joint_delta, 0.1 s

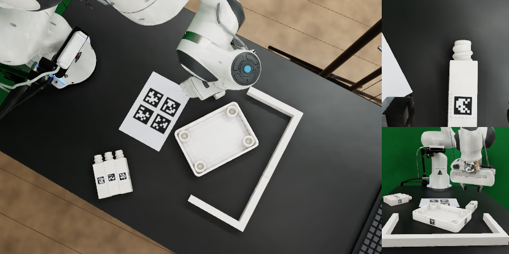R joints 6 12 7 -142 19 139 72, 393 124 107, -32 20 -93, 54 84 0, 57. Camera 479 -200 1058, -7 16 -98, 91 42 1

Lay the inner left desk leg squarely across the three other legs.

R502506500504501503504501
